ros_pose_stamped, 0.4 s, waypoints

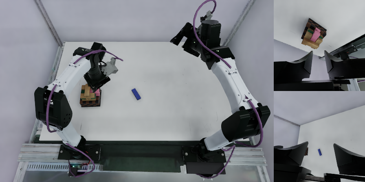R 444 -175 327, 84 29 -46, 0 -85 -53, 92. L 297 252 163, 10 2 -99, -78 -61 -9, 44. Camera -157 15 945, 49 1 -87, 2 -100 -1
right_pose: {position: {x: 0.4442, y: -0.1747, z: 0.3271}, orientation: {x: -0.843, y: 0.134, z: -0.461, w: 0.242}}
right_gripper: {position: 0.0916}
left_pose: {position: {x: 0.2974, y: 0.2523, z: 0.1631}, orientation: {x: -0.897, y: 0.439, z: -0.040, w: 0.033}}
left_gripper: {position: 0.0440}

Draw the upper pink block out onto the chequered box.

right_pose: {position: {x: 0.4442, y: -0.1747, z: 0.3273}, orientation: {x: -0.843, y: 0.134, z: -0.461, w: 0.243}}
left_pose: {position: {x: 0.3169, y: 0.2229, z: 0.1323}, orientation: {x: -0.731, y: 0.682, z: 0.005, w: 0.006}}
left_gripper: {position: 0.0476}
